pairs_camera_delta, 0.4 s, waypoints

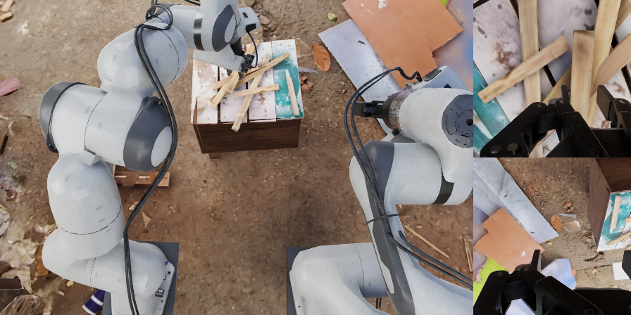R 317 -108 839, 3 -18 98, -100 -5 2, 88. L -4 -258 1161, 14 44 89, -90 -32 30, 36. Camera 1402, -1 -32 -95

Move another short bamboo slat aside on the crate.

R: position x=+0 y=+0 z=+0 grip=-1 | L: position x=+5 y=+2 z=+10 rotation rx=+0.3 ry=+0.2 rz=+0.3 grip=-1
